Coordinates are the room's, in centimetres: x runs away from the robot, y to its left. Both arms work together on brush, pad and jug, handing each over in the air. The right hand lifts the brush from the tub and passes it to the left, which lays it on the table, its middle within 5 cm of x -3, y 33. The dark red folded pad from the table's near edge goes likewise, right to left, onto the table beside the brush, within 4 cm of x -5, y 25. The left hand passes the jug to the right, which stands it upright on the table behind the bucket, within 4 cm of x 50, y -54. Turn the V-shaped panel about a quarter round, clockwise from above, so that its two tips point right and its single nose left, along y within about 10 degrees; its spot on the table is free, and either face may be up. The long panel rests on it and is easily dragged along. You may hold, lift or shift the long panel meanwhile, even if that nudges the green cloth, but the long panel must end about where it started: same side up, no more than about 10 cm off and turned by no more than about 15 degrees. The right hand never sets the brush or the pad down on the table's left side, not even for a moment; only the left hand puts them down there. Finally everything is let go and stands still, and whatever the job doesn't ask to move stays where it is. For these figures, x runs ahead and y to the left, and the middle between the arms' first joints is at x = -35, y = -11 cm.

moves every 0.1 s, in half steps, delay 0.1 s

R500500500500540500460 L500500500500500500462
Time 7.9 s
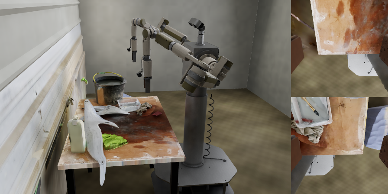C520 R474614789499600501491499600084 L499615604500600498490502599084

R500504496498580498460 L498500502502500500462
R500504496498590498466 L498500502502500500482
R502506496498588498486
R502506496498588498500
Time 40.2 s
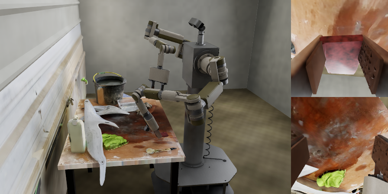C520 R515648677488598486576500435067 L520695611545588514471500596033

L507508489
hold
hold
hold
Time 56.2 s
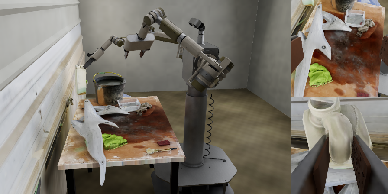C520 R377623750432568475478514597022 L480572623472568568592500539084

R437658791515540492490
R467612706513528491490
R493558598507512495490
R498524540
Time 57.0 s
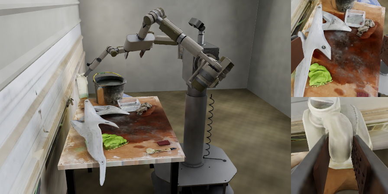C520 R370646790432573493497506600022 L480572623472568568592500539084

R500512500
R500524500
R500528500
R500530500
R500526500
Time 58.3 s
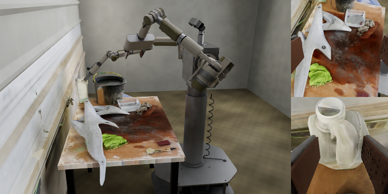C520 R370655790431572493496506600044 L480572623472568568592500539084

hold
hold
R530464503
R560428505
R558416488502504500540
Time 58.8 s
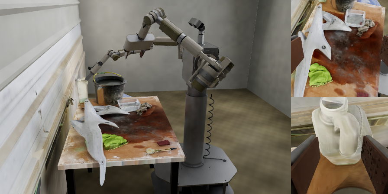C520 R376649789432573493496507600044 L480572623472568568592500539084

R550420467502506500540
R541426436504506498520
R535432419504508496500
R532434409504508496500
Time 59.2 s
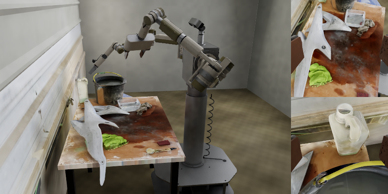C520 R386634779433574499503504600083 L480572623472568568592500539084

R534434409506508497500
R533434407506508497500
R533434407504510496500
R518460444
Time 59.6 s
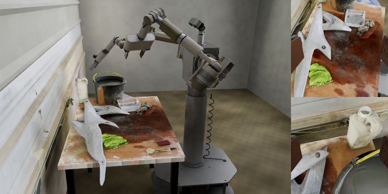C520 R393621761436577507511500599083 L480572623472568568592500539084

R504486480
R500496502
hold
hold
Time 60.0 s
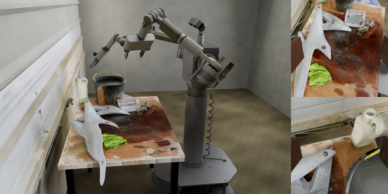C520 R393618758436576507511500599083 L480572623472568568592500539084

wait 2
L489508495
L454528477494498501500
L413558452488494501500
L383594431482492500500
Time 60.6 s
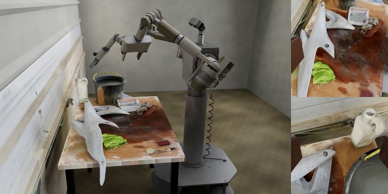C520 R393618758436576507511500599083 L470578617470570564591502540084

L365634410476490497500
L361672394469492492500
L374706381463494488500
L399734376460498483500
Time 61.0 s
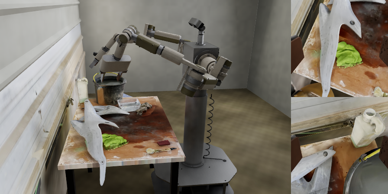C520 R393618758436576507511500599083 L439618591470586542589510544084

L434750372458502479500
L469752378458506475500
L503738388461508473500
L527710404465510474500
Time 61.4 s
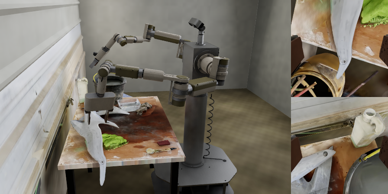C520 R393618758436576507511500599083 L433662567485597517592507539084

L541672422471510475500
L540628444478508479500
L527574471487506489500
L511528491496502496500
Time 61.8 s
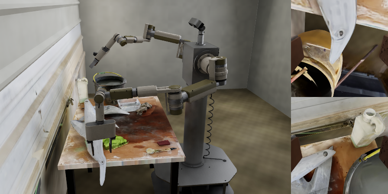C520 R393618758436576507511500599083 L441690554500600501595500532084

L502504498
hold
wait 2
L492524501
L484576498500502502500
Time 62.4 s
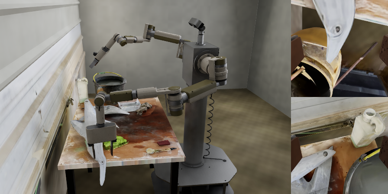C520 R393618758436576507511500599083 L441692553500600501595500532084

L484614498
L494596499500502500500
L499544508
L499510506
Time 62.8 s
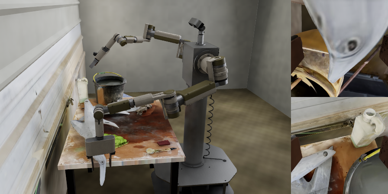C520 R393618758436576507511500599083 L439709553499600501595501531084

hold
hold
hold
hold
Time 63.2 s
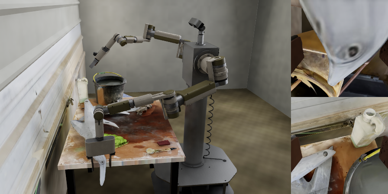C520 R393618758436576507511500599083 L438709553499600501595501531084

L500500500500500500460
L500500500500500500460
L500500500500500500460
L500500500500500500460
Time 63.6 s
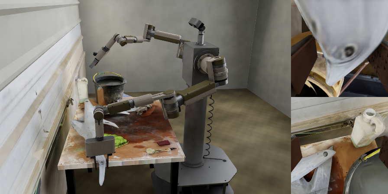C520 R393618758436576507511500599083 L438709553499600501595501531054

L500500500500500500460
L500500500500500500460
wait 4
L507500495500496500490
L520498482500488500490
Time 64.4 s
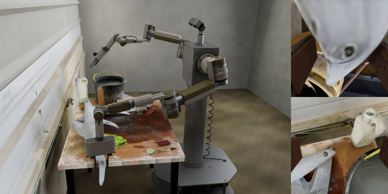C520 R393618758436576507511500599083 L439709553499600501595501531054

L540498468498480500490
L557498460498472500490
L567496461500472500490
L562494469500476500490
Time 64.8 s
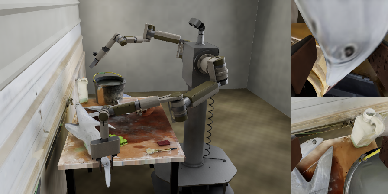C520 R393618758436576507511500599083 L449709547499600500588501547054

L544494481500486500490
L519496490500494500490
L505500494
hold
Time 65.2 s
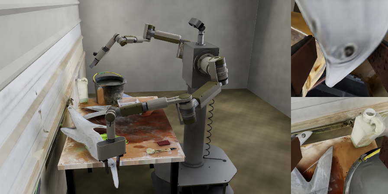C520 R393618758436576507511500599083 L454708545499600500585501552054

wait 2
R497518494
R490566481502506500500
R488630466504512500500
R498682443504512498500
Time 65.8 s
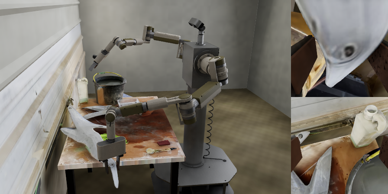C520 R391631756435575512516498599083 L454708545499600500585501552054

R514710431502512498500
R533712423500510500500
R549696425500508502500
R551658437
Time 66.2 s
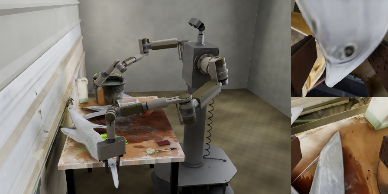C520 R395672741435574518525499597083 L454708545499600500585501552054

R539600458498502498500
R518540482
R504506496
hold
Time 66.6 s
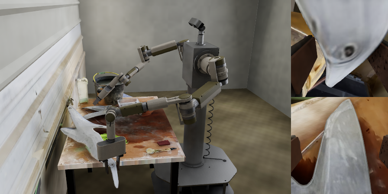C520 R401685735436575518525499597083 L454708545499600500585501552054

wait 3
R490508503
R481516504
R479518506
R479516506
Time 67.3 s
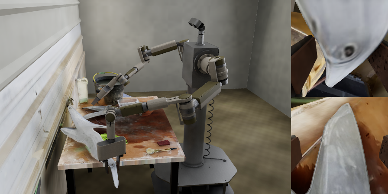C520 R396687737436575518526500597083 L454708545499600500585501552054

R481520506
R481520506
R481518504
R481518504
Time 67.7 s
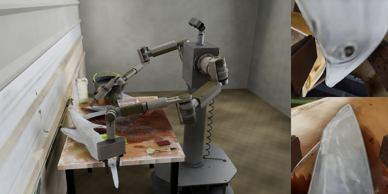C520 R393690738436575518526500597083 L454708545499600500585501552054

R481520506
R481522506
R481520504
R483520504
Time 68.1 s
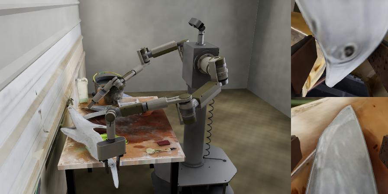C520 R388694739436574518526499597083 L454708545499600500585501552054

R492512503
R498518502
R500524498
R502518500
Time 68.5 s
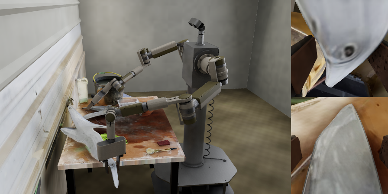C520 R387698740436575518526499597083 L454708545499600500585501552054

R500518500
R500524500
R502518498
R502506498502500500460
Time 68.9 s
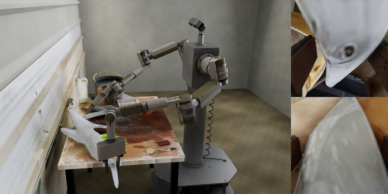C520 R387702740436575518526499597083 L454708545499600500585501552054

R500500500500500500460
R500502500500500500460
R500500500500500500460
R500500498500500500460
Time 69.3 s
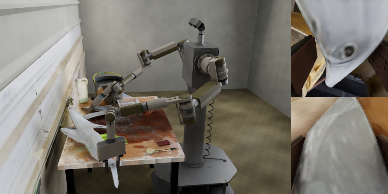C520 R387702739436574518526499597069 L454708545499600500585501552054

R523484494508512499490
R546466485514524498490
R570450484512518485490
R589440492507510475490
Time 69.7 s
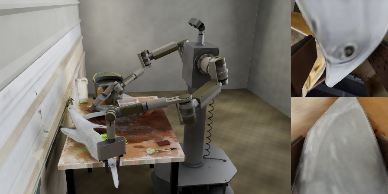C520 R398698738443576531539491592069 L454708545499600500585501552054

R588432502502506486490
R586432504496506500490
R588436506496508502490
R587436500496506502490
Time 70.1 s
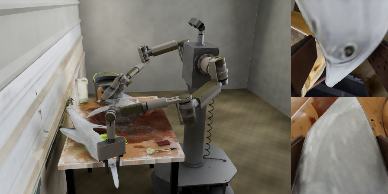C520 R417684739450580534543489590069 L454708545499600500585501553054

R584434483496504504490
R584434473497504506490
R584434467499504508490
R584434465497504506490
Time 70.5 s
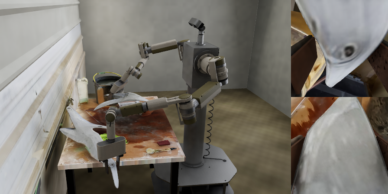C520 R436670735449579535547492588069 L454708545499600500585501553054

R585434463497502506490
R585432463499502508490
R585432463497502506490
R585432463497502506490
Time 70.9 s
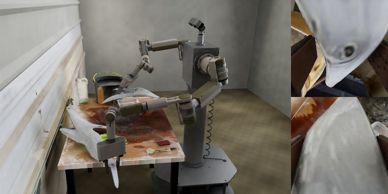C520 R454657727447577535550495586069 L454708545499600500585501553054

R584432465499504508490
R587432463499502506490
R549460475
R509486491
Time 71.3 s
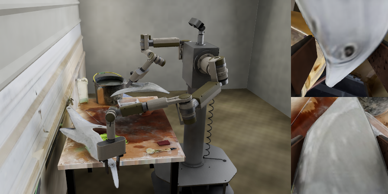C520 R469644720444575535551498586069 L454708545499600500585501553054

hold
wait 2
L492500503500504500490
L471502511500512500490
L449504522500520500490
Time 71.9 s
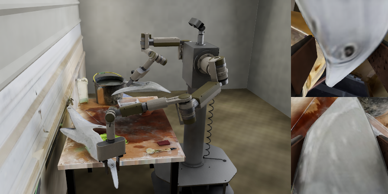C520 R469644720444575535551498586069 L452708544499600500586501551054

L438504533500526500490
L439500541500526500490
L451500543500522500490
L468500531500514500490
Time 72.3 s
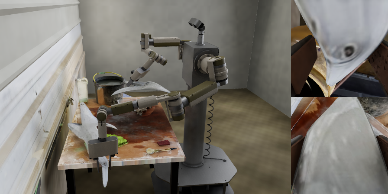C520 R469644720444575535551498586069 L440709551498600500594502533054

L488500515
L497500506
hold
hold
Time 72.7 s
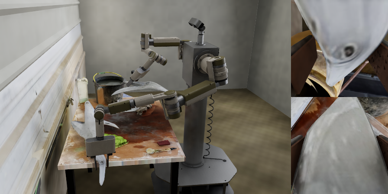C520 R469644720444575535551498586069 L439709553498600500595502531054

hold
L500500500500498500531
L500500500500498500531
L500500500500500500523
hold
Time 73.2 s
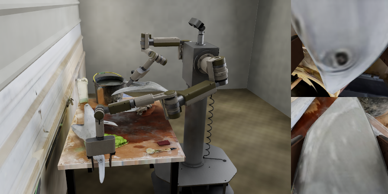C520 R469644720444575535551498586069 L439709553498600500595502531084

hold
hold
L505460511500496504500
L510420521499492506500
L513420542500482502500
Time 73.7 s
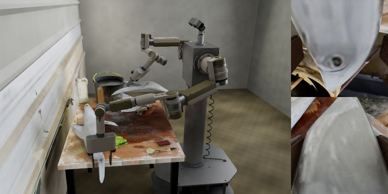C520 R469644720444575535551498586069 L439708553498600499595502531084

L500500500500500500500
L500500500500500500500
L511530471
L506516481
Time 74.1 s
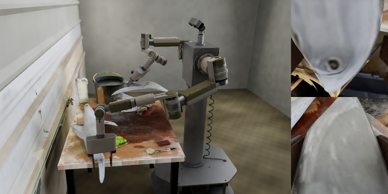C520 R469644720444575535551498586069 L441709552500600499595501530084

L501502494
hold
hold
hold
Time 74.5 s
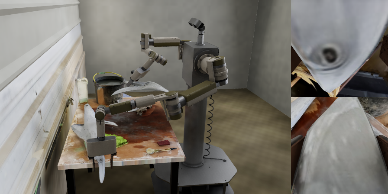C520 R469644720444575535551498586069 L441709552499600498595501530084

hold
L497488494
L495478489
L496466485
L497458488
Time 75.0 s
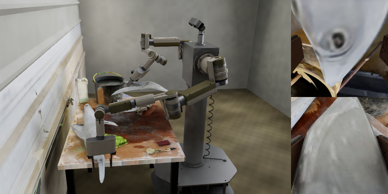C520 R469644720444575535551498586069 L440706550499600498595501531084

L499448492
L500442496
L503442510
L505444525
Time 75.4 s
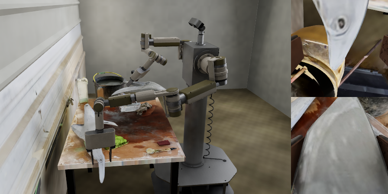C520 R469644720444575535551498586069 L440694550499600498595501530084

L508442553500488500500
L511440578500474498500
L512440588498472498500
L512442590498472498500
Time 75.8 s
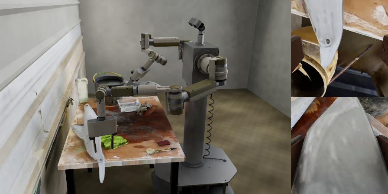C520 R469644720444575535551498586069 L442682565501600498589500545084

L512442590500474498500
L512440590500474498500
L512440590498472498500
L512440592498472498500
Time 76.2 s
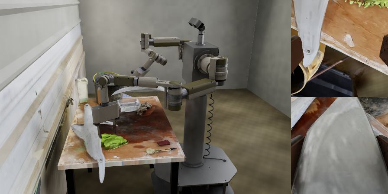C520 R469644720444575535551498586069 L446670583504600497577499564084

L512440592500472498500
L512440592500474498500
L512440592498474498500
L512440592498472498500
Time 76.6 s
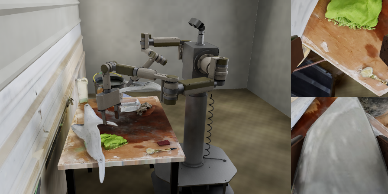C520 R469644720444575535551498586069 L448657602506600498561498579084

L512440592500472498500
L514440592500472498500
L514442594500472498500
L512442594498474498500
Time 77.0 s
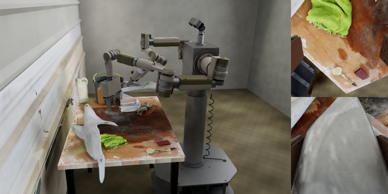C520 R469644720444575535551498586069 L452645621508600500541497591084

L512440592498474498500
L514440594500472498500
L514440592500472498500
L514440592498472498500
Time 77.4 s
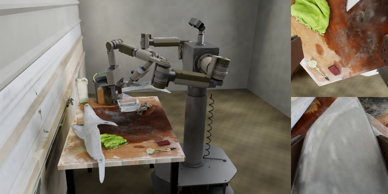C520 R469644720444575535551498586069 L454633640510599501521497598084

L514440594498472498500
L514442594500472498500
L514442594500472498500
L514440592498472498500
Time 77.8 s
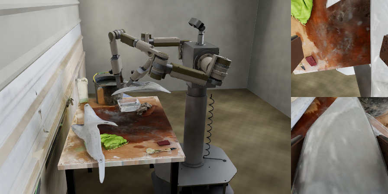C520 R469644720444575535551498586069 L457620659512599503498497600084

L516440594498472498500
L515442596500472498500
L508466557500486498500
L502492516
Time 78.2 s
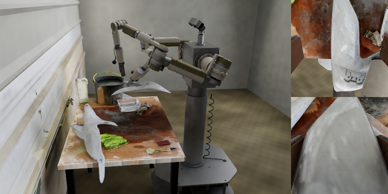C520 R469644720444575535551498586069 L460610676513599505480498598084

L500500500
hold
hold
L500522500
L498576500498498500500
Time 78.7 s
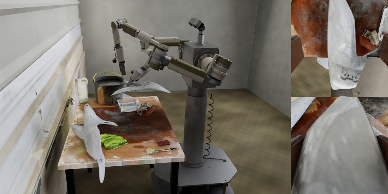C520 R469644720444575535551498586069 L460611676513599505481498598084

L502634500
L516660502
L528646503
L526598503
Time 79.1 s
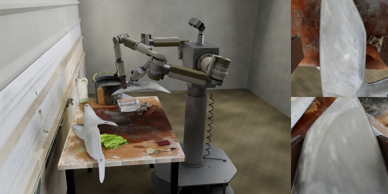C520 R469644720444575535551498586069 L462640677513599504480499598084

L514540500
L502508500
hold
hold
